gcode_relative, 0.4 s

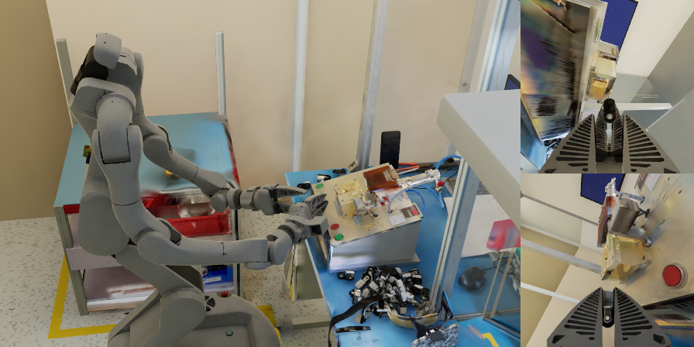R 461 -39 174, 65 76 -9, 21 -29 -94, 17. L 409 4 148, 74 -58 34, -21 28 94, 46. Base. Camera 26 -1521 1324, 13 82 -56, 99 -15 0

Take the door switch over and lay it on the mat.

T1 G91 G1 X-0.3 Y1.0 Z0.0 A0.0 B0.0 C0.0 S0.0
T2 G91 G1 X23.6 Y-20.9 Z12.9 A-0.8 B0.5 C0.1 S45.6
